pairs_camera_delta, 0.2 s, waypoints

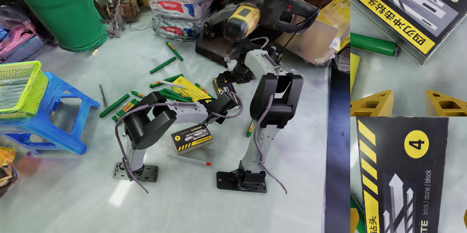R 288 -171 786, 0 26 96, 98 -19 5, 94. L 216 -26 751, 42 -10 90, 79 53 -30, 28. Camera 712, -5 -46 -89

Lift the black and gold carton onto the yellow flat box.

R: position x=+0 y=+5 z=+7 rotation rx=-1.1 ry=+0.6 rz=+0.6 | L: position x=+10 y=-7 z=-12 rotation rx=+1.6 ry=+1.1 rz=-0.8 grip=-1
